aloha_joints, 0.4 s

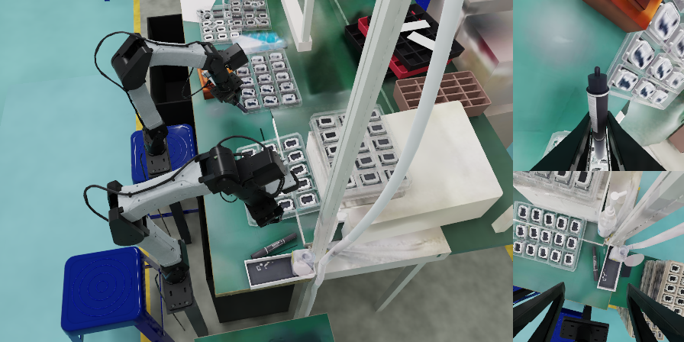R joints -1 76 92 -80 -3 -10, 281 -223 287, 45 5 -89, 18 -98 3, 78. L joints 16 85 57 -46 1 -100, 299 312 93, 28 7 -96, 86 42 28, 18. Camera 124 -696 1204, 13 53 -84, 97 -25 0
[0.275, 1.475, 1.001, -0.802, 0.013, -1.742, 0.19, -0.014, 1.320, 1.606, -1.393, -0.060, -0.182, 0.80]

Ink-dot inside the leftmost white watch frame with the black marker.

[0.329, 1.400, 0.831, -0.544, 0.039, -0.823, 0.00, 0.441, 1.433, 1.457, -1.230, 0.062, -0.178, 0.16]
